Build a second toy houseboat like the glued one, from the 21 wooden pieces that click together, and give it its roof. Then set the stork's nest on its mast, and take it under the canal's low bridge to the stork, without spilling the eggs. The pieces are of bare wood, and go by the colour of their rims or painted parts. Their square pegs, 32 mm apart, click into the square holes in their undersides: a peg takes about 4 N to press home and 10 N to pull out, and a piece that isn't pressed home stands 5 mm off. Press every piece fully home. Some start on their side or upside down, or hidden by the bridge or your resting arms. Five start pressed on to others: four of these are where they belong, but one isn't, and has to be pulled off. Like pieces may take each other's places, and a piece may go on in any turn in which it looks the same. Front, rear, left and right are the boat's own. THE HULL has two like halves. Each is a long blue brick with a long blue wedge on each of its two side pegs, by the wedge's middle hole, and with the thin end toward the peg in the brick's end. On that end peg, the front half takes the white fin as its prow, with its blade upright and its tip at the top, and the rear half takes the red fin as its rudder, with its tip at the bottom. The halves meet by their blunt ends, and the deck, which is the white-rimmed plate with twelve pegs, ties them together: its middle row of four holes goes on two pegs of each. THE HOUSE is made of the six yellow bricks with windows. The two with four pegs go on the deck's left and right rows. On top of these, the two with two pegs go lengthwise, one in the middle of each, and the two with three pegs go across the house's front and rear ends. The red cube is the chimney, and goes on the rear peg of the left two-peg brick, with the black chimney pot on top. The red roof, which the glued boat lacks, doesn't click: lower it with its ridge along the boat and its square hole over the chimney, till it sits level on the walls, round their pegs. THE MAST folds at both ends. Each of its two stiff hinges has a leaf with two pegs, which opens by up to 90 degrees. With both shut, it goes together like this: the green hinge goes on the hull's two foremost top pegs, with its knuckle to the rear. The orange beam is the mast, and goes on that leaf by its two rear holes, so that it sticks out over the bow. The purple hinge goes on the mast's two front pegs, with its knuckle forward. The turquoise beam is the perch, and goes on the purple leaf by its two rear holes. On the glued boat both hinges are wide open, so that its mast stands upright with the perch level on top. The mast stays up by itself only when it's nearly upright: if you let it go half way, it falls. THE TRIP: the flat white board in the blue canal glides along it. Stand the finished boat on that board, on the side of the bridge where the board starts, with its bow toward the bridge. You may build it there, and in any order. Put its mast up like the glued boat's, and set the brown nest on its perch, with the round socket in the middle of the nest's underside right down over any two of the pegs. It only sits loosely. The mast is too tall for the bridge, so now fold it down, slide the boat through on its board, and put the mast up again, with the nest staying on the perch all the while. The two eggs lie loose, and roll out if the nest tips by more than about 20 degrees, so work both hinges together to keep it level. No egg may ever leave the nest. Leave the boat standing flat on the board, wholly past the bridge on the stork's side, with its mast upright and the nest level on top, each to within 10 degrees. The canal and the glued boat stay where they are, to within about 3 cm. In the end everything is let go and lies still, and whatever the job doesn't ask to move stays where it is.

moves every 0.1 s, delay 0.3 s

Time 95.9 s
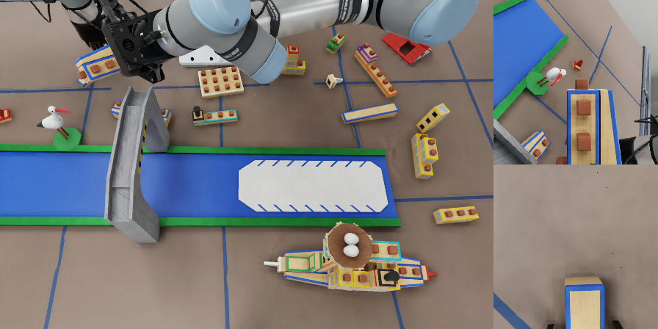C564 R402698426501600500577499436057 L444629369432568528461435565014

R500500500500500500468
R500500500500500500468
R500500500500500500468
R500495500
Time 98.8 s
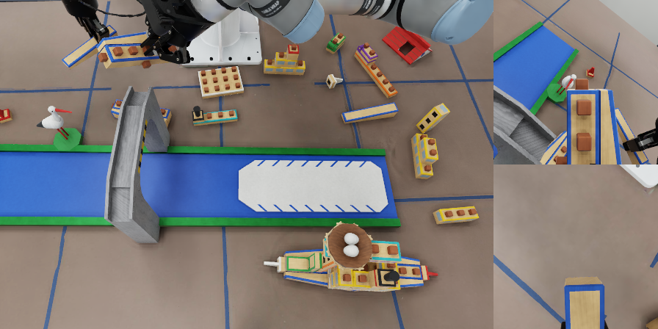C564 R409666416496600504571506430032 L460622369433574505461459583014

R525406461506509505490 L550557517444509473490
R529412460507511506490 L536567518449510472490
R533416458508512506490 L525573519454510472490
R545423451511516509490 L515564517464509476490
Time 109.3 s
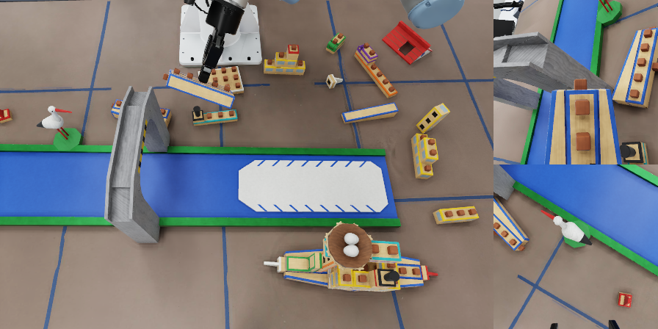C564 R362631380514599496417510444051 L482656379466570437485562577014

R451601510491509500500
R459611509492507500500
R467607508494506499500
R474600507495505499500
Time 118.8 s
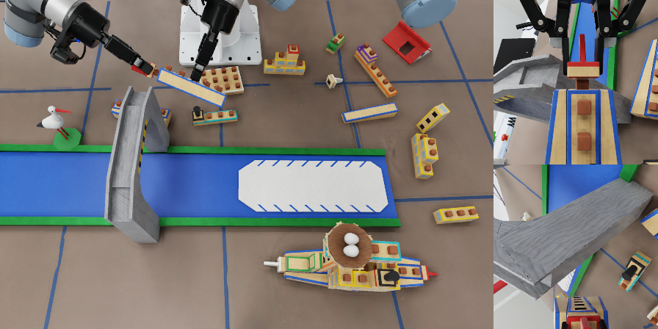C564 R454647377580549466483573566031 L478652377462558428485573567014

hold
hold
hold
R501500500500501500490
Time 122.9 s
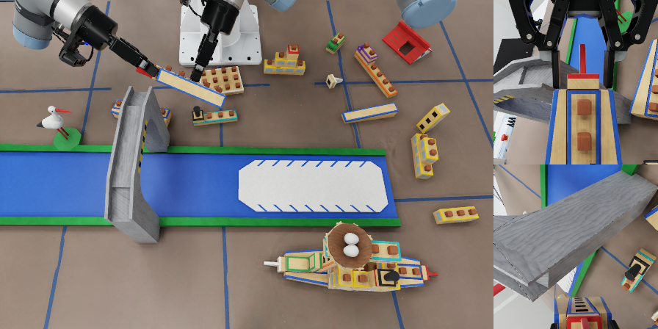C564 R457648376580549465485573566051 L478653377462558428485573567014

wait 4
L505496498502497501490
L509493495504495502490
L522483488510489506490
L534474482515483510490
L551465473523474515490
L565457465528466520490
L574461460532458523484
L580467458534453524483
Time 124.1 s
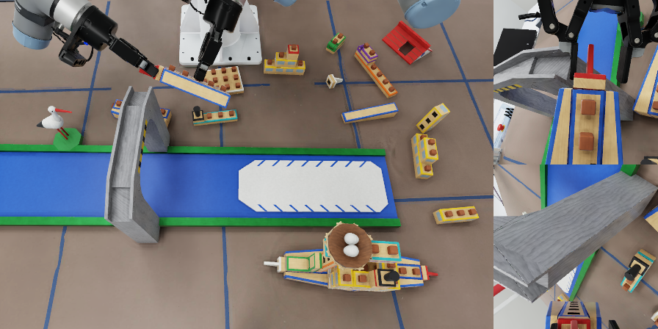C564 R457648376580549465485573566051 L483649374466563430474565571016

L582477458534448524482
L582486460533446523490
L580492461531443521490
L578496462529441520490
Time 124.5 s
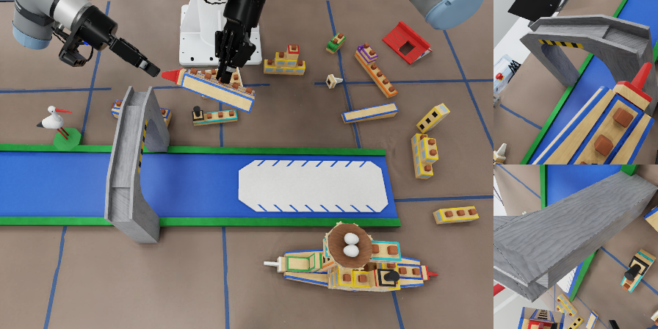C564 R457648376580549465484573566051 L498640366474573437444542571017

L576498462527440519490
L574499463525438518490
L572499464523437517490
L570500464522436515490
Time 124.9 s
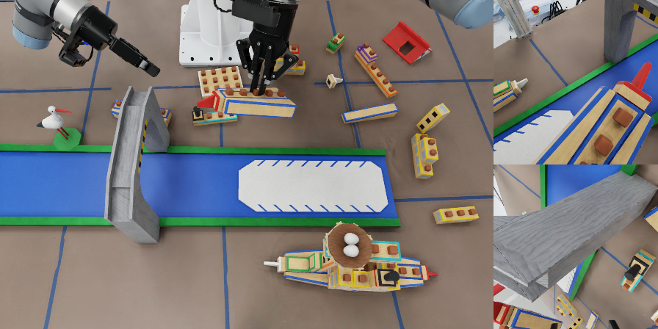C564 R457648376580549465484573566051 L517638357486585448411512545017

L568500465520436514490
L567500466519435513490
L566509467518435512490
L565518467517434512490
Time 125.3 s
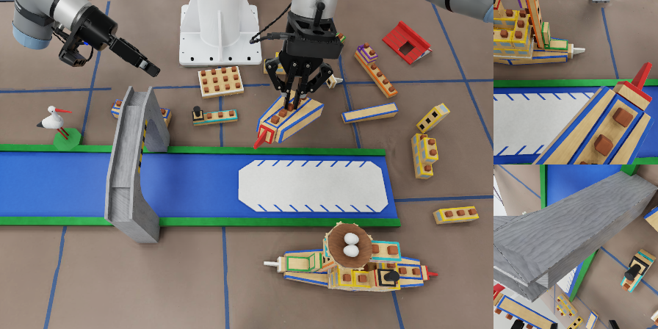C564 R457648376580549465484573566051 L536638347497593464401492488017

L564537467515434511490
L563554468515433509490
L562573468514434508490
L561587469514434507490
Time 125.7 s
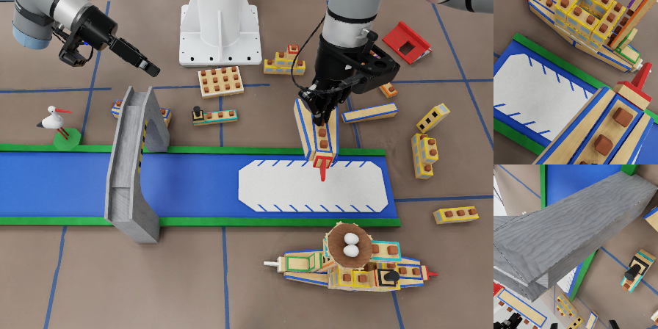C564 R457648376580549465484573566051 L549640340503597476418488444017

L555589472512441506490
L550586476510447505490
L538577483508461504490
L527568489505473502490
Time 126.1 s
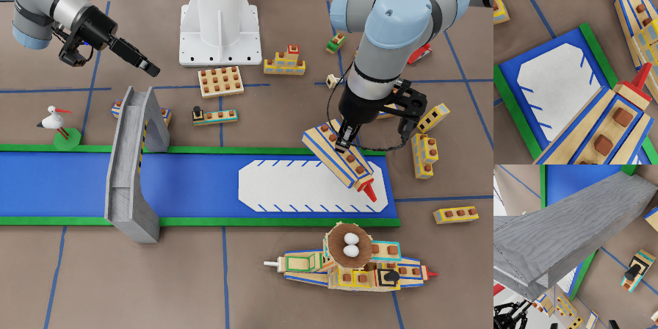C564 R457648376580549465484573566051 L564656333504599490461493408017

L517554494503484501490
L510542497502491501490
L506532500501496500490
L504524500
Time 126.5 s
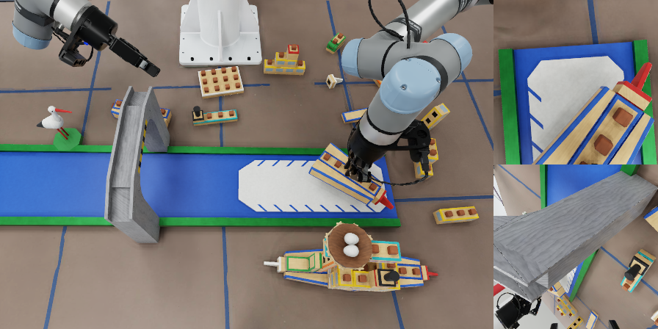C564 R457648376580549465484573566051 L573674328503600498496498400017

L502517501
L502512501
R495496503 L502508501
R489492505 L501505501
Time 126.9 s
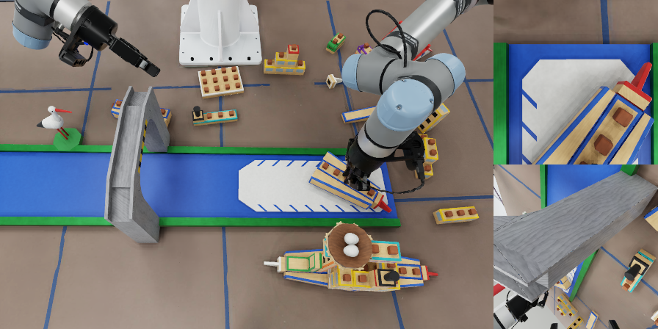C564 R457648376580549465484573566051 L575683328502600499501499400017

R476489511503503503500 L501504501
R465487515506505506500 L501503501
R469490513506505506500 L501503502
R476493510505504505500 L502502502
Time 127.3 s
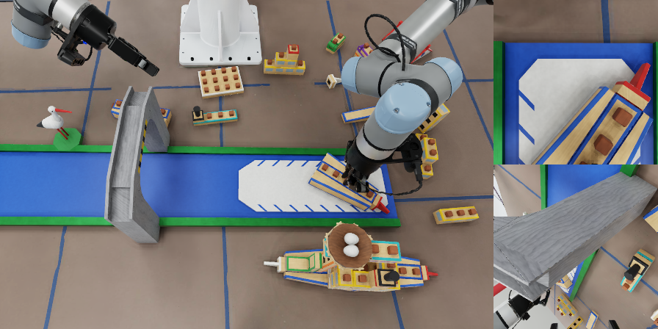C564 R456647377580549465484573566051 L575685327502600499501499400017

R486496506503503503500 L502502502
R493498503502502502500 L502502502
R497499502 L502502502
L502502502
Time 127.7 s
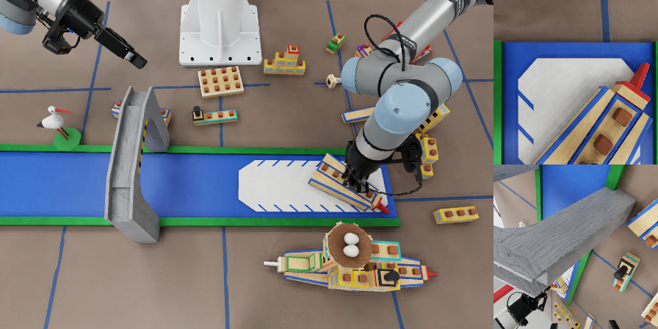C564 R449645379576554464484570570051 L575685327502600499501499400017

L502502502
L502502502
L502502502
L502502502
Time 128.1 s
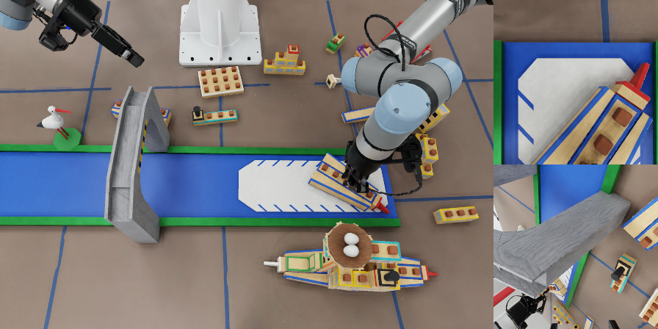C564 R448644380575555464484569571051 L575685327502600499501499400017

L502502502
L502502502
L502502502
R497510500508506507500 L502502502
R493520500515513514500 L502502502
R490529500523520521500 L502502502
R488534499528525526500 L502502502
R487537499531528528500 L502502502
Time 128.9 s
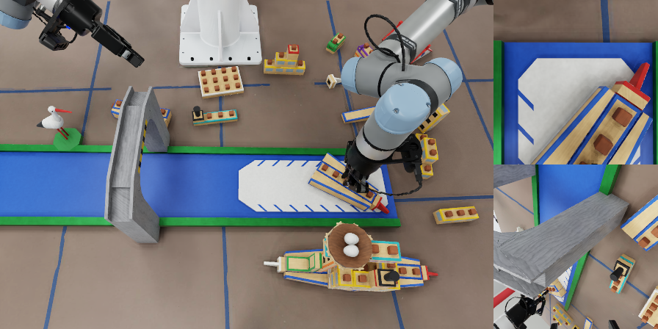C564 R448646380573559464484566574051 L575685327502600499501499400017

R486538500532529530500 L502502502
R485539500533531531500 L502502502
R484540501534531532500 L502502502
R485538501533531532500 L502502502
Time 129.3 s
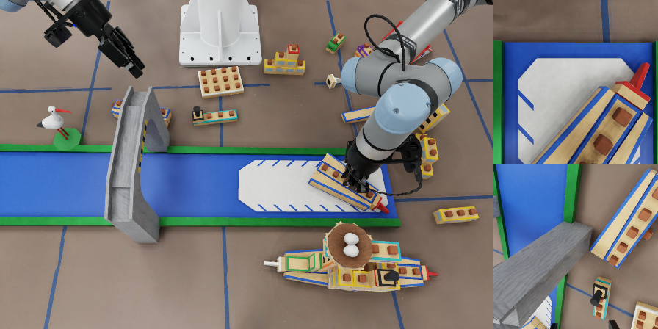C564 R445654380553578467487547587051 L575685327502600499501499400017

R486535502532530530500 L502502502
R488528501527525525500 L502502502
R491521501521520520500 L502502502
R495513500514513513500 L502502502
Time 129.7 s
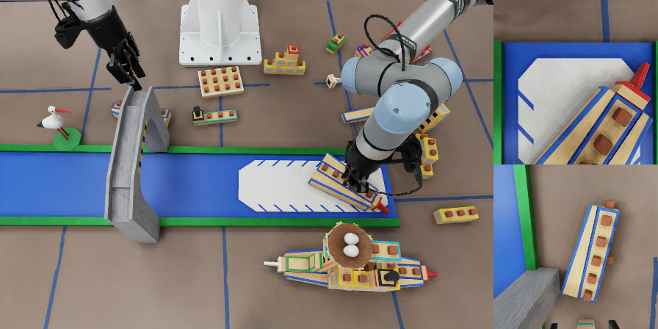C564 R442664380523595481501519598051 L575685327502600499501499400017

R497507500508508508500 L502502502
R499503500504504504500 L502502502
R500502499502502502500 L502502502
L502502502
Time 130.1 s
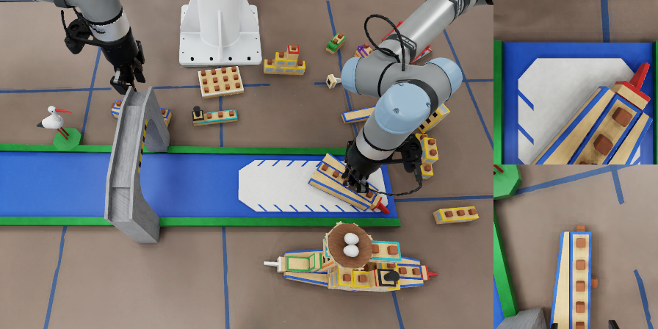C564 R439670380502600498518502598051 L575685327502600499501499400017

L502502502
L502502502
L502502502
L502502502
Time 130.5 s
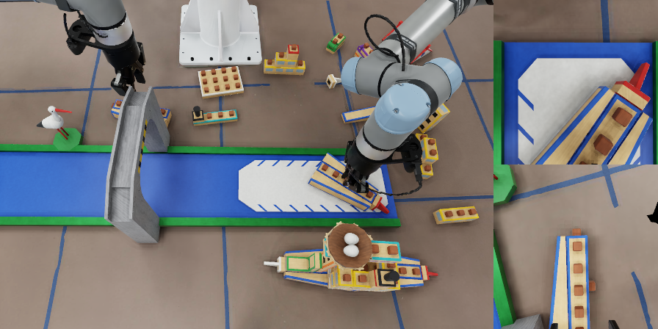C564 R439670381500600500519500598051 L575685327502600499501499400017

L502502502
L502502502
L502502502
L502502502
R498507501500500499480 L502502502501500500514
R496514501500500499480 L502502502501500500513
R492530502500500499480 L502502502501499500513
R487545504 L502502502501499500513
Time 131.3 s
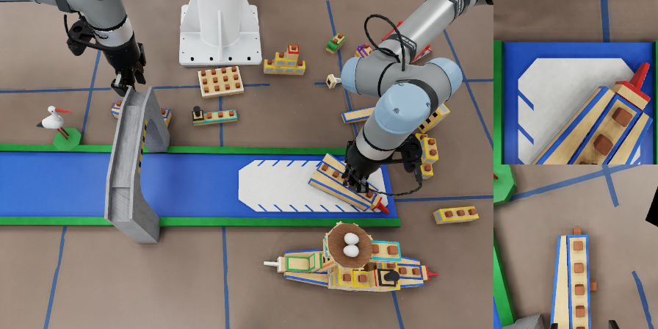C564 R439670380500600500519500598051 L575685327502600499501499400017

R488552504500500500494 L501494501500499500508
R490554503 L501486501
R493545503 L505472509
R496536502 L509460516500499500500
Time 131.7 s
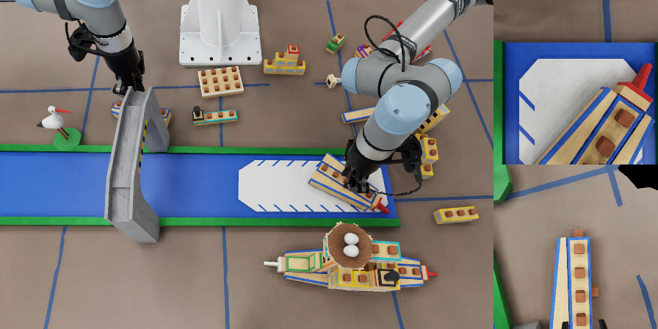C564 R438676380501600500519500598030 L575685328502600500501499400030

R498524502 L521468539500497500500
R499515501 L531479559500495500500
R499508501 L543493583500492501500
R499504501 L552504600500491501500
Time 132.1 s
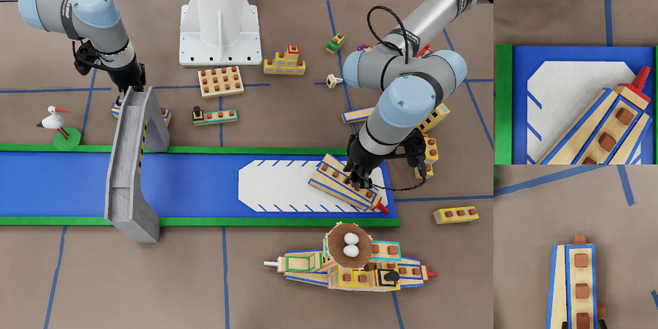C564 R436687381501600500519500598030 L576680329502600499502499400030

R499502501 L557510611500490501500
L560512617500489501500
L556511610500490501500
L552510602500491501500
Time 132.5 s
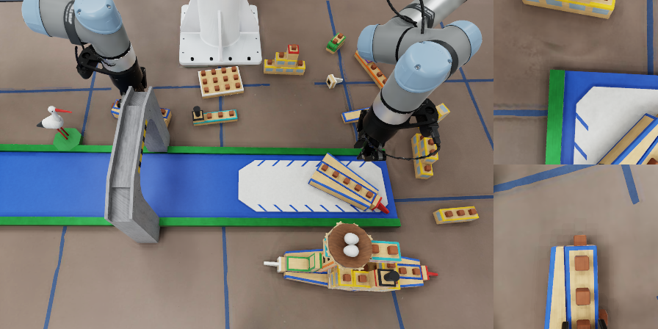C564 R436690381501600500519500598030 L585678347502600500507499400030

L541507580500493501500
L531505561500495501500
L520502539500496500500
L512501523
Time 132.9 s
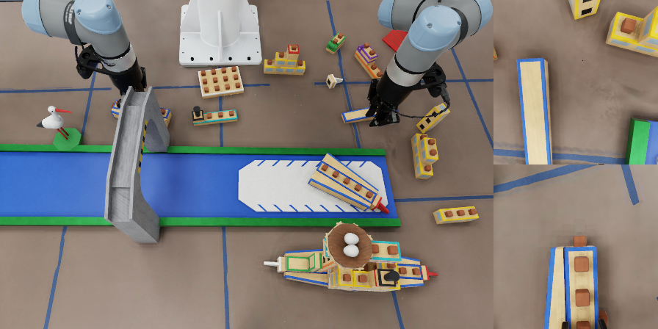C564 R436690381501600500519500598030 L598681374501600500516500401030

L506500512
L503500506
L501499503
hold
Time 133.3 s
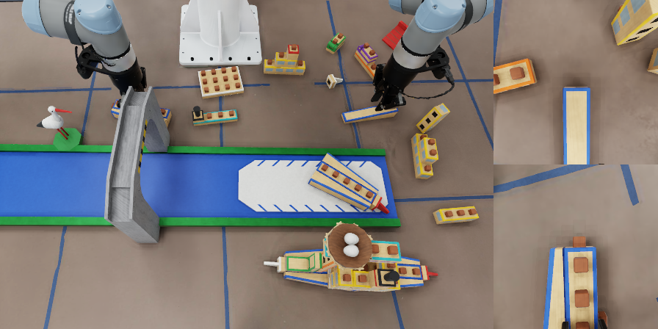C564 R436690381501600500519500598030 L603682386501600500519500402030

hold
hold
hold
R501500500500500500469 L505504501500500500528
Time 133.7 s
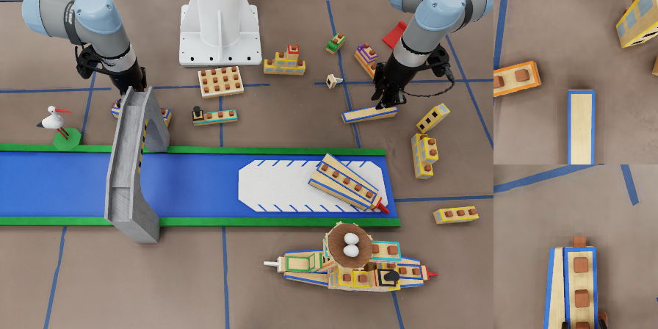C564 R436690381501600500519500598030 L604682386501600500520500402030

R501500500500500500469 L509509502500500500528
R500500500500500500469 L516521503500500500528
L523532504500500500527
R500500500500500500483 L520538504500500500515
R500500500500500500486 L516541503
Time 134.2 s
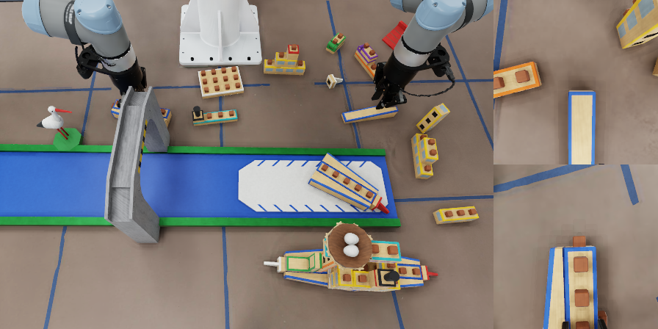C564 R436690381501600500519500598023 L604683387501600500520500402036

R500500500500500500486 L511536502
R500500500500500500486 L506530501
R500496500 L503520500
R500491500 L501512500
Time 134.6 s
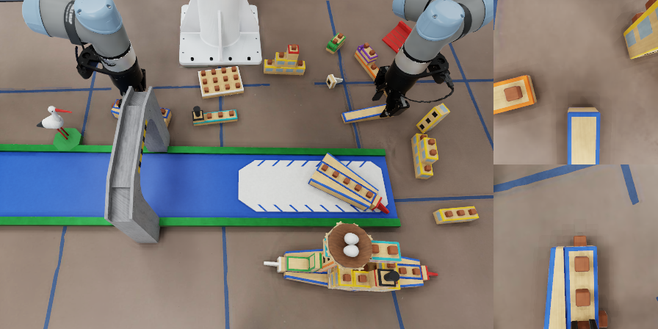C564 R436690381501600500519500598014 L609691388501600500520500402057

R500480500 L500507500
R500470500 L500504500
R500469500 L499502499
R500471500
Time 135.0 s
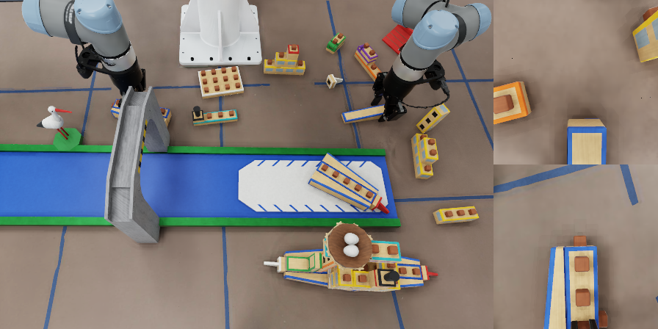C564 R436689381501600500519500598014 L610696388501600500520500402057

R500479500
R500486499
R500492499
R500495499
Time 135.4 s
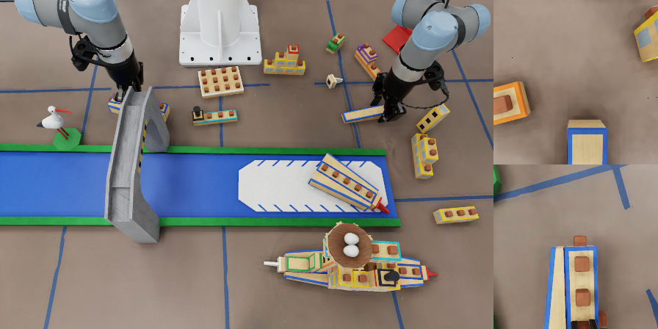C564 R436683381501600500519500598014 L610697388501600500520500402057

R500497500
hold
hold
hold
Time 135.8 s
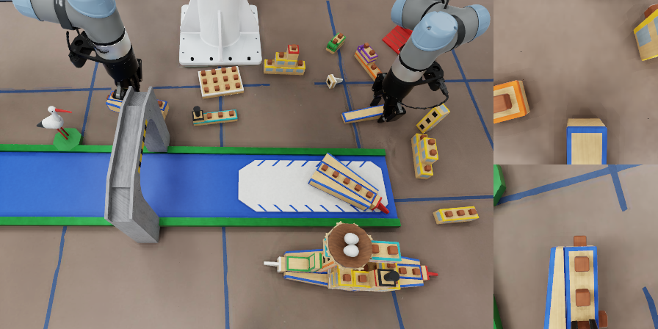C564 R436681381501600500519500598014 L610697388501600500520500402057

hold
L501500500500500500460
L501500501500500500460
L501500501500500500460
hold
L500500501500500500460
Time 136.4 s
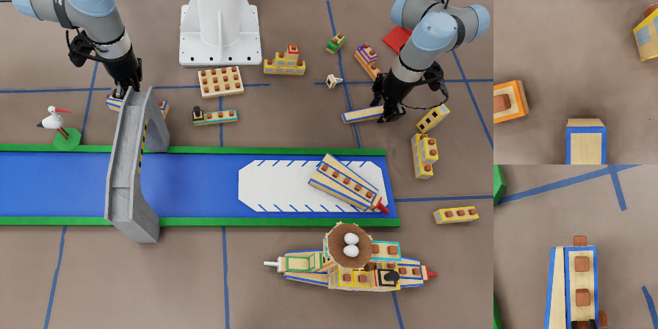C564 R436680381501600500519500598014 L610697388501600500520500402057

L500500501500500500468
L500500500500500500468
L500500500500500500468
hold
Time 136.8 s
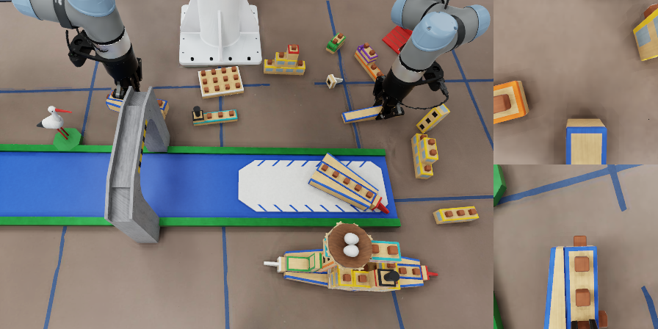C564 R436680381501600500519500598014 L610697388501600500520500402032

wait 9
L500495500
L500491500
L500480500
L500470501
L500469501
L500471501
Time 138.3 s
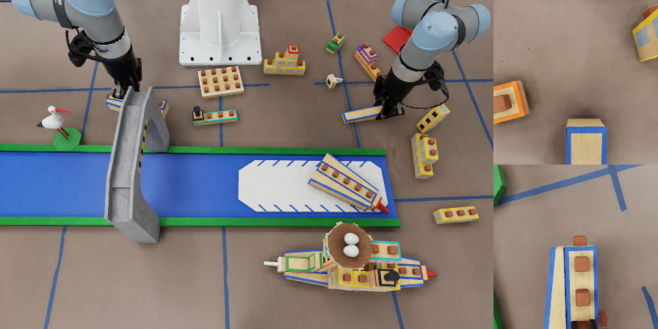C564 R436680381501600500519500598013 L610696388501600500520500402032

L500479500
L500487500
L500492500
L500496500
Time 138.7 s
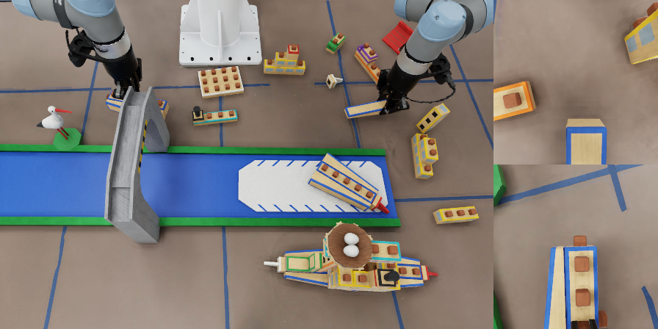C564 R436680381501600500519500598013 L610690388501600500520500402032

L500498500
hold
hold
hold
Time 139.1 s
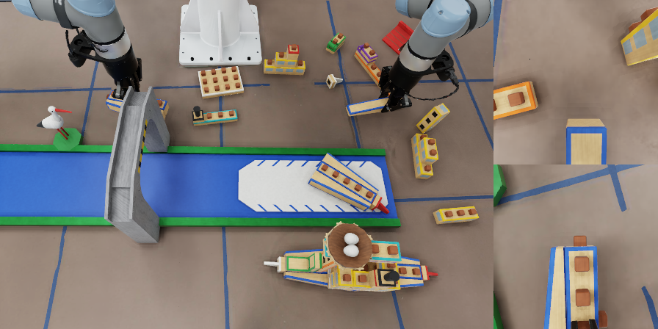C564 R436680381501600500519500598013 L610687388501600500520500402032

R505498504 L494497500498502500490
R509495507500501498490 L488495500495504500490
R522488519501504495490 L472489500487511500490
R534481529501506492490 L457483500480516499490
R556472538502510486490 L438475499472523499490
R575465543502514482490 L424469498466528499490
R594463536503517477490 L413464498461532498490
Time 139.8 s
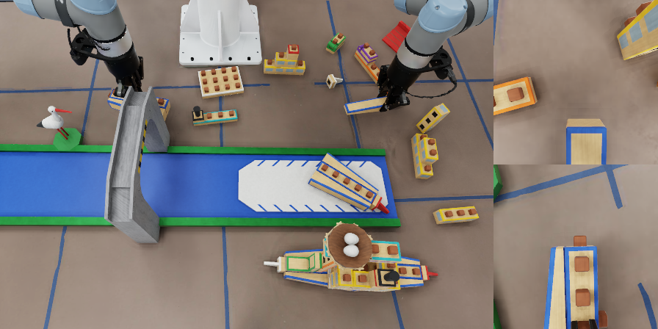C564 R438679383502600500520500598013 L607686387501600495516495401032

R608462527503520474490 L407461499458534499490
R617464509504521472490 L401457499456536498490
R621466493504522472490 L397455500454537499490
R617468474504521473490 L393453501452538498490
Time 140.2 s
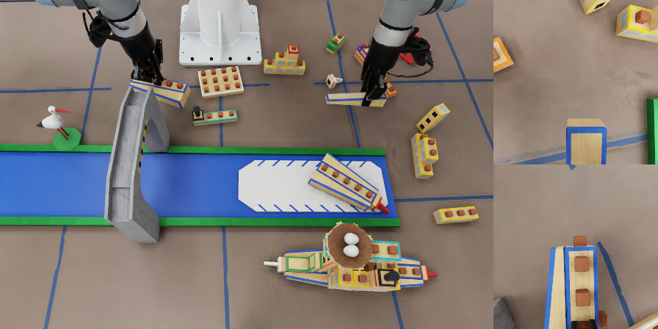C564 R454672392516599501530495595013 L591680387499595470494470405032

R612469458504520474490 L389451502451539499490
R596471449503517478490 L396454503453537498490
R582474445502514481490 L403457504456534498490
R561480453502510486490 L413461504460531498490
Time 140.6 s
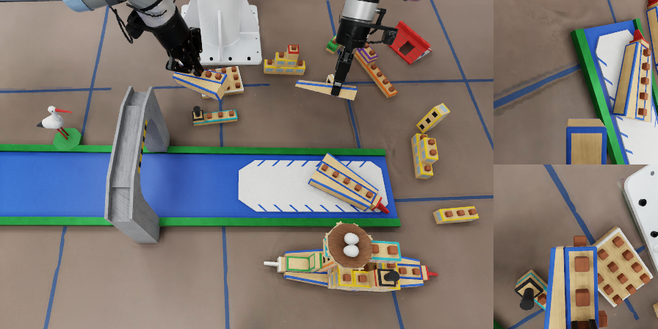C564 R482664392538593499544483588013 L567670385486578439466438429032

R544485462501508490490 L420464503463528498490
R528490475501505494490 L426472496468524499490
R516494485501503496490 L430478488471521499490
R509496492 L445488483479515499490
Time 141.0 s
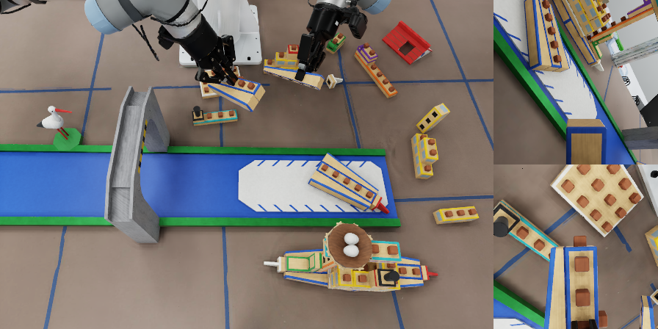C564 R504658379553585495551472581013 L539658385463548421448419475032

R504498496 L458494480486510500490
R502498498 L473498484492505500490
L484500489496503500490
L491500494
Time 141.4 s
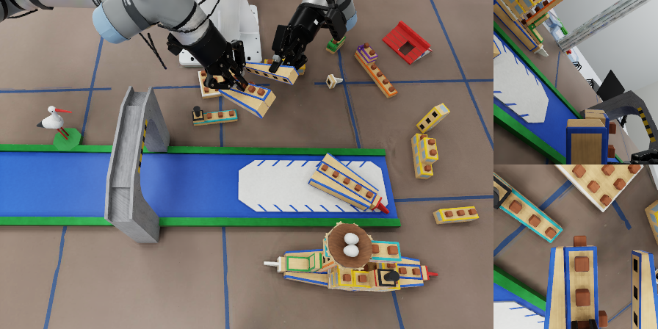C564 R508656375555583494553470580013 L526654383451533419445417500032

L496500497
L498500499
hold
hold
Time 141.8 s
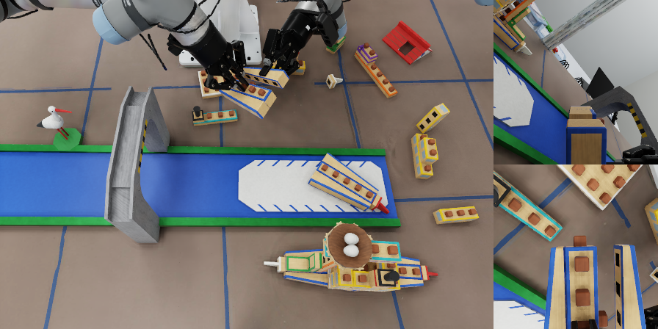C564 R508656375556583494553470580013 L521654380448529420445417506032

hold
L498501497
L496502494
L495503492500501501490
L495503491
L495503492
L496503493
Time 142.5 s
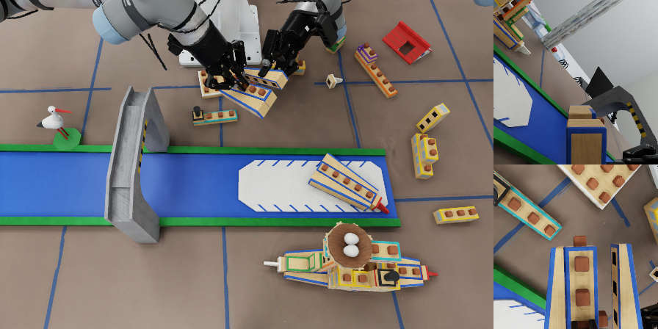C564 R508656375556583494553470580013 L520654379448529420445417506032

L497502495
L498501496
L498501498
L499501499
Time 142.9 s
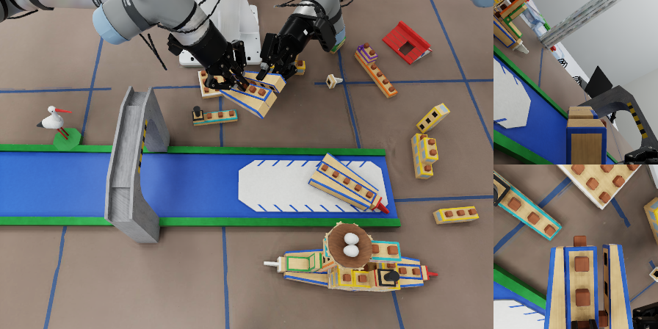C564 R508656375556583494553470580013 L519655377447528420445417507032

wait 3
L499501498
L498501497
L497502495
L496502494
L496503494
L496503494
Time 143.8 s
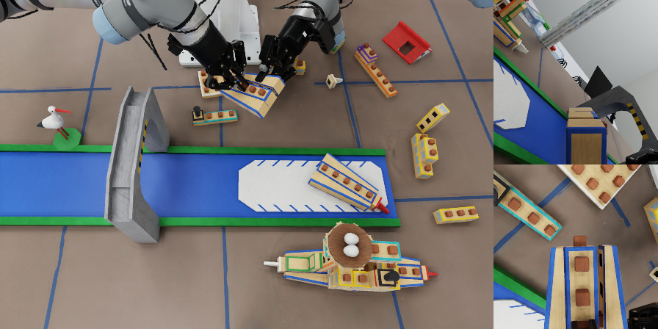C564 R508656375556583494553470580013 L518655376447528420446416507032

L496502495
L497502496
R501500502 L498501497
R502499502 L499500498
